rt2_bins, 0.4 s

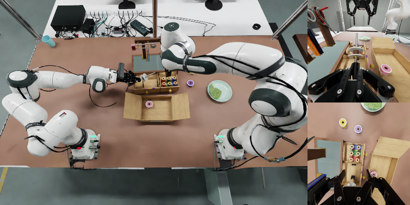R 425 -67 243, 0 -1 -100, -98 -17 1, 76. L 432 134 128, 7 -90 -43, -100 -7 0, 17. Camera -110 8 1027, 37 1 -93, 0 -100 -1

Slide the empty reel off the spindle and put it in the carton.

0 125 165 127 147 130 118 36 128 128 128 128 128 128 254
